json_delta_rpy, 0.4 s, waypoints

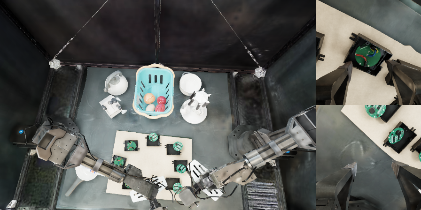R -158 -190 132, -4 8 -100, 75 66 2, 54. L -203 11 40, -5 3 -100, -44 90 5, 52. Camera -149 -20 959, 34 1 -94, 4 -100 1

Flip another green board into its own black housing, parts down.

{"right": {"position": {"x": -37.7, "y": 58.1, "z": -39.3}, "rotation": {"roll": -4.3, "pitch": -1.7, "yaw": 0.2}, "grip": 0.87}, "left": {"position": {"x": 129.9, "y": 21.1, "z": 95.7}, "rotation": {"roll": -24.7, "pitch": -2.4, "yaw": -9.6}, "grip": 0.92}}
